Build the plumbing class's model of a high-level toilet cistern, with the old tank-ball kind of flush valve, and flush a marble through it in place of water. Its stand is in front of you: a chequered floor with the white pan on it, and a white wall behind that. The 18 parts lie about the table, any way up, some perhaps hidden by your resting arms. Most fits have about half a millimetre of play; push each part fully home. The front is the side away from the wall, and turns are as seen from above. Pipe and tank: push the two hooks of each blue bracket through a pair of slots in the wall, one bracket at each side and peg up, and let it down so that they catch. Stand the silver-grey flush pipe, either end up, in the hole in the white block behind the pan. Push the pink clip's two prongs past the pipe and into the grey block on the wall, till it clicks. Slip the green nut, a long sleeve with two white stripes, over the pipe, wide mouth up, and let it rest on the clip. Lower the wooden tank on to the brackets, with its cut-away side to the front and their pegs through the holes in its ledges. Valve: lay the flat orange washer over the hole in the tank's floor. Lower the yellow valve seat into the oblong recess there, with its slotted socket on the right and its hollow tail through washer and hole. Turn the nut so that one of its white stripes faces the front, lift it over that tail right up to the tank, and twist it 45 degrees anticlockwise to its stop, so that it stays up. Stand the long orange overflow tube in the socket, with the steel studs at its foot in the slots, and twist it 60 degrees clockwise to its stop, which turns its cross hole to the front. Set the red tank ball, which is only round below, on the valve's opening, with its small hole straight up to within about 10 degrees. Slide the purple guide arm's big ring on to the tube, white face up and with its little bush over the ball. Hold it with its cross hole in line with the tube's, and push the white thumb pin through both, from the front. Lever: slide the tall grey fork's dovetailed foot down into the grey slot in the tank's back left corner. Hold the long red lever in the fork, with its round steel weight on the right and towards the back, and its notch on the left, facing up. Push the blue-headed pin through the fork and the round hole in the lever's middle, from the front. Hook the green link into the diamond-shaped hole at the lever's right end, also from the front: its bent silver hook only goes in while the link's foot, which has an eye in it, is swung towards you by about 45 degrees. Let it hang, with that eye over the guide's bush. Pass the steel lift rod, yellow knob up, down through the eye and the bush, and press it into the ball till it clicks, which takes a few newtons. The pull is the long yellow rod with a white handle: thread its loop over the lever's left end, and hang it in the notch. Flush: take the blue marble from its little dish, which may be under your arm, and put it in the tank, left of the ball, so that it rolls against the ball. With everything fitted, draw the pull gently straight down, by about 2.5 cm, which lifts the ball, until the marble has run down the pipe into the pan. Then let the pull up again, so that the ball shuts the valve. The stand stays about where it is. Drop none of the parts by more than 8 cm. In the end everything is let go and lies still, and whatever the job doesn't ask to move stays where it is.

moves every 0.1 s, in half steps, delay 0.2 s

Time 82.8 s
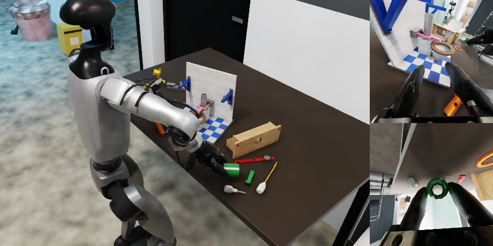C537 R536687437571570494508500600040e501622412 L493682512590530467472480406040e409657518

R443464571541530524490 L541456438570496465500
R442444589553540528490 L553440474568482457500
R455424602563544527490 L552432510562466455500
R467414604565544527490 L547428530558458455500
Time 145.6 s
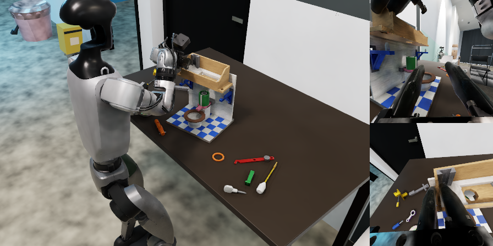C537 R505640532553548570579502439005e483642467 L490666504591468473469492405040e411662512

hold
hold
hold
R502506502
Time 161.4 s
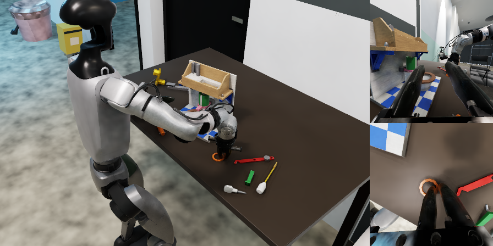C537 R535696461503597525598502483005e504631423 L490666504591468473469492405040e411662512

R500430504
R489436527506494506497
R476450549512488509497
R461444578521480513497
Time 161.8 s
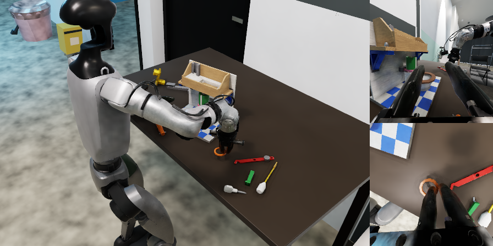C537 R536689460504597524598500482005e505628422 L490666504591468473469492405040e411662512

R450428594527474517497
R444412601527470515497
R442408595525470513497
R442400585520470509497
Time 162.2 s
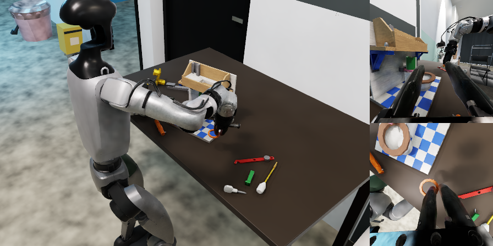C537 R530676474493593535599509496005e507623425 L490666504591468473469492405040e411662512

R443394577518470505497
R453386570514476495497
R461384566511480487497
R487390573509494476497
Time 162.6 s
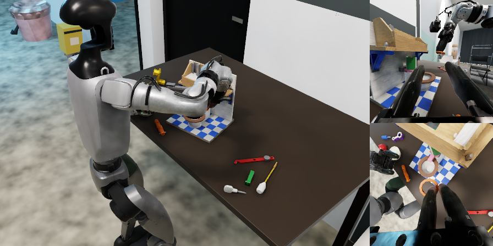C537 R521658489483588544598511515005e508616432 L490666504591468473469492405040e411662512

R511398578510506465497
R536454590506514460497
R554504598502518460497
R542538580499510472497
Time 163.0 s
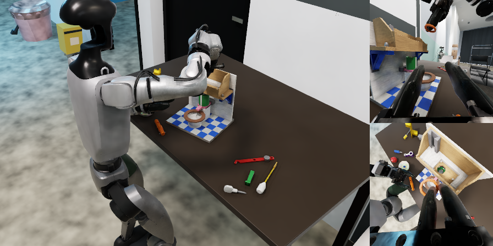C537 R518639503494587550597495522005e507607443 L490666504591468473469492405040e411662512

R532542555497504478497
R517542527497500488497
R509542512498500494497
R506524504
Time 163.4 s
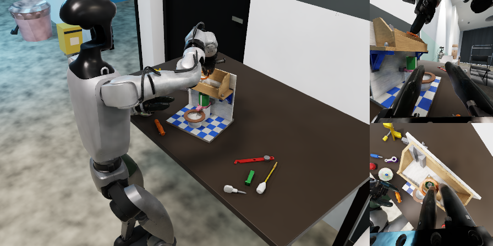C537 R523645516508587549597481518005e504609455 L490666504591468473469492405040e411662512

R502506504
R498496506
R498496504
R498498504
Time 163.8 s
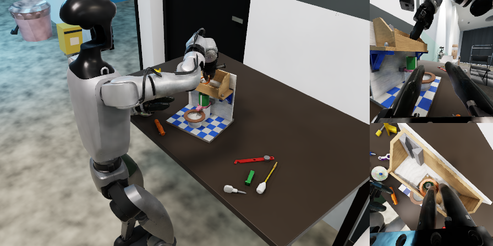C537 R524650517509587548597480517005e504612456 L490666504591468473469492405040e411662512

R498498504
R500496504
hold
hold
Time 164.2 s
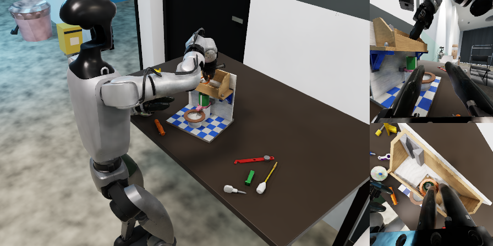C537 R524650517510587548596480517005e504612456 L490666504591468473469492405040e411662512

hold
hold
hold
hold
hold
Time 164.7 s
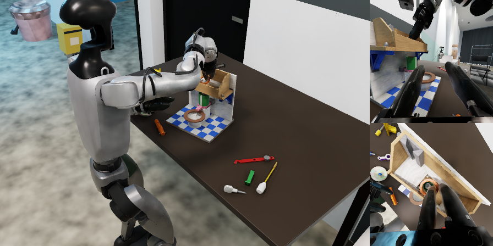C537 R524649517510587548596479518005e504612456 L490666504591468473469492405040e411662512

hold
R498504502500498498497
R498510504500496496497
R498514504
R500518500
R500520498
R500520500
R500518500
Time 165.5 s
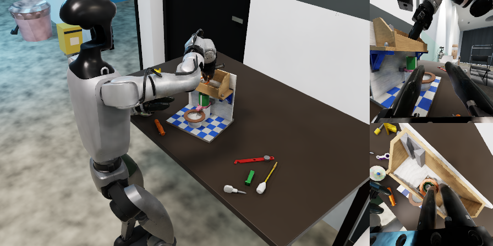C537 R523651518511587548596478519005e504613456 L490666504591468473469492405040e411662512

R502518500
R502514498
R500510498
R500506498
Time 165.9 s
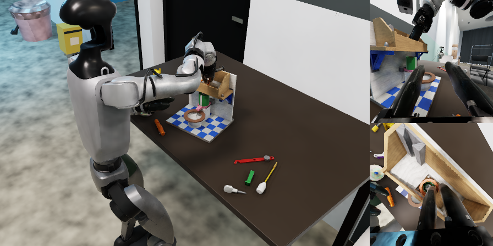C537 R523653518511587548596477519005e504614456 L490666504591468473469492405040e411662512

R500504498
R502504498
R500504498
R500504498
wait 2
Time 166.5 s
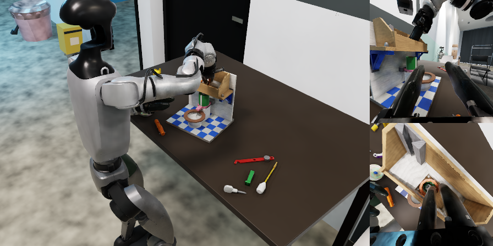C537 R523654518511587548595477519005e504615456 L490666504591468473469492405040e411662512

hold
R500502500500500500514 L499500522496492504512
R500502500500500500514 L498498542490484510512
R502500500500500500510 L492490584475468519506
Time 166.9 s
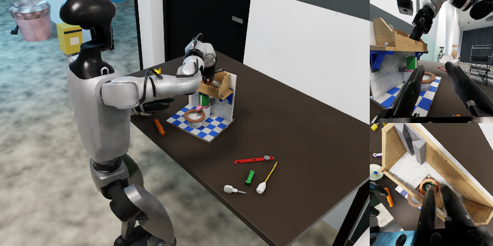C537 R523654518511587548595477519006e504615456 L490666504591468473469492405043e410661512

L487484615463458526500
R500488494 L481470621447450526500
R497478488 L479462613439448525500
R493468484 L474456595433450513500
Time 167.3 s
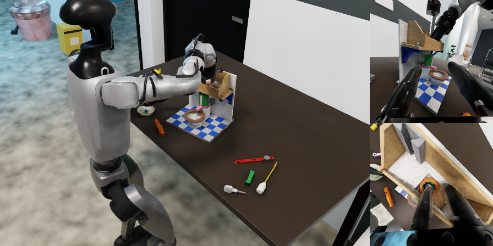C537 R524654518511587548596477519017e504615456 L488665520598478497491475403051e404657516

R491464484 L472454585432450505500
R491462484 L462468596434444493500
R491464482 L453484610439442489500
R492476490 L440512625443440487500
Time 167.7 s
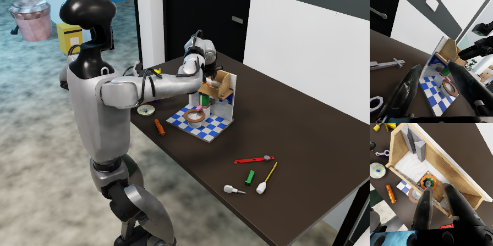C537 R523650515511587548595477519017e505612453 L483659537594493534523441423051e397650519

R494488496 L432532629447442486500e495518478
R496494502 L425558623447448486500e497524472
R498494502 L423572618447456488500
R498494502 L432566595453470486500
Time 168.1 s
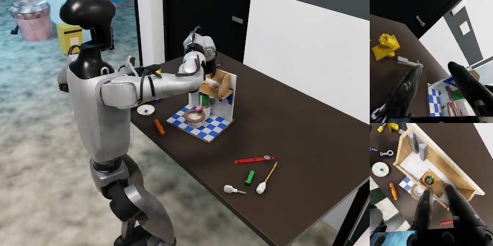C537 R523647513511587548595477519017e506610452 L474661555579503562538419455051e396651517

R498494502 L443558575459478484500
R500494502 L456540552467488481500
L464526542475492483500
L488510539488496491500
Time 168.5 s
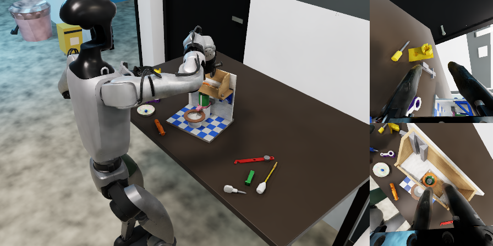C537 R522646513511587548595477519017e506610452 L463675572564520574535407494051e397655513

L508504540
L509502526e528510507
L501504512e516508497
L494500504
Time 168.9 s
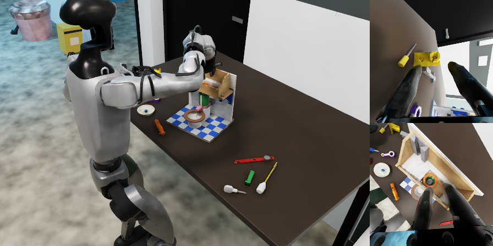C537 R522646513511587548595477520017e506610452 L462678578563522574529404504051e401659511

L494496506
L496494504
L498496504
L498496502
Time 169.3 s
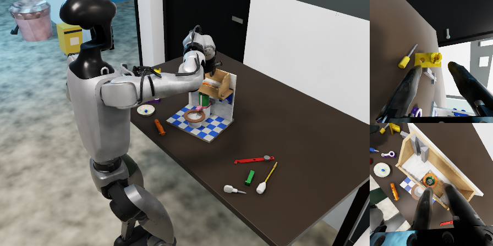C537 R522646513511587548595477520017e506610452 L462678579563523574529404504051e403660510

hold
hold
hold
hold
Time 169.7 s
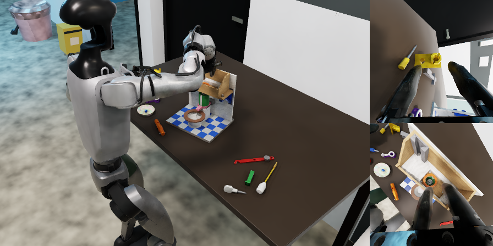C537 R522646513511587548595477520017e506610452 L461678579563523574530405504051e404660511

L513500511502498500500
L525500523504496502500
L529506531
L525516531e551508512
L519520525e548508508
L517518523
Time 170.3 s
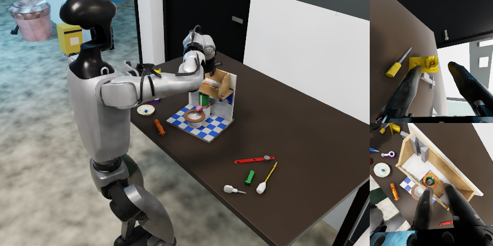C537 R522646513511587548595477520017e506610452 L466677584562520576530404502051e408660514

L511512516
L512510509
L508504504
L508500500e512504497
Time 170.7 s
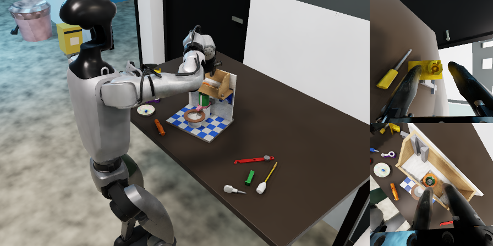C537 R522646513511587548595477520017e506610452 L468679587561522576531405503051e415661515

L506500498e510504496
L506498500
L508496498
L508498498
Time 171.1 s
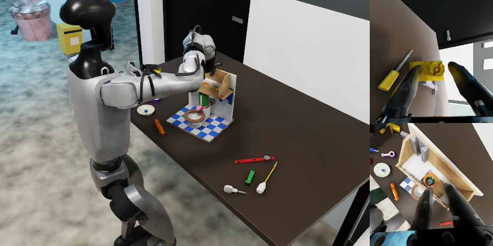C537 R522646513511587548595477520017e506610452 L468680588561522576531405503051e416661515

L508500496
L506500498
hold
hold
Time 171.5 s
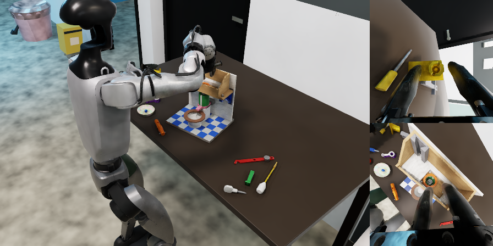C537 R522646513511587548595477520017e506610452 L469680588562522576531405503051e416661515

hold
hold
L500500500500500500460
L500500500500500500460
L500500500500500500463
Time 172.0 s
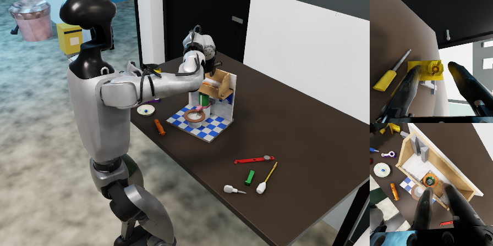C537 R522646513511587548595477520017e506610452 L469680588562522576531405502044e416661515

L498502500498500500473
L498502500498500502473
L500502498498500500473
hold
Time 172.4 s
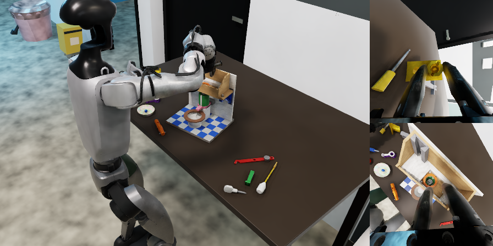C537 R522646513511587548595477520017e506610452 L469679588562521576530405502028e416661515

hold
hold
hold
R484486511508496510523 L498490500
R471470521519492517523 L498478500
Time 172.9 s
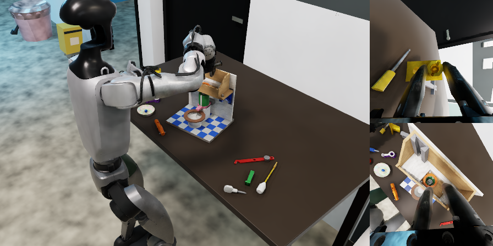C537 R522646513511587548595477520017e506610452 L469679588562522575531405502028e416661515

R437442533536486536513 L500450500
R418422538546482552500 L500424504
R413420524553480564500 L512406499504506490490e506498504
R418422510553480568500 L522404493501514482490e516498507
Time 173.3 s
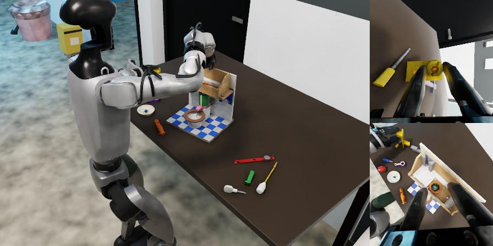C537 R516640517498581559597487522040e506611451 L469676587562525575533406505028e416661515

R437446483551486570500 L535382478501526476490
R456464466549492572500 L541358468505534472490
R484500449543504566500 L546346450509540472490
R499522442539514558500 L547344442513540471490e563488517
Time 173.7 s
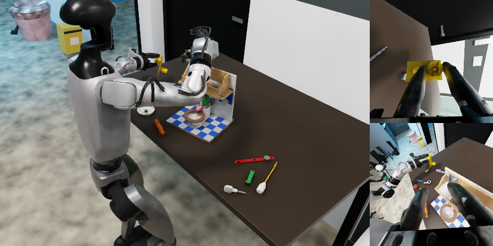C537 R505632517465552578594520529040e507620444 L473660585570520568525403503028e418660516

R517550441532528545500 L557354431513538475490
R525566443530536537500 L563370429511534479490
R536582450527550525500e413598434 L577392424505534486490
R540594458527558519500e396592451 L591404420499536488490
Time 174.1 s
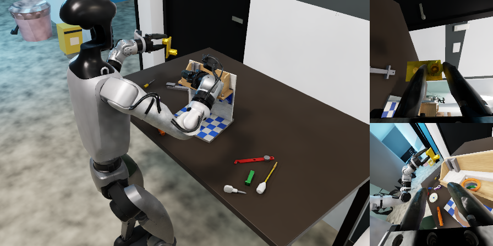C537 R506642507463523590585548522040e501640430 L484635575586505551509400495028e429657519

R545584474526564501500 L600420413496536494490
R547574484526564489500 L608432405494538500490
R532546499523552481500 L611440393494538506490
R516530505519540477500 L611442387496538510490e573436469
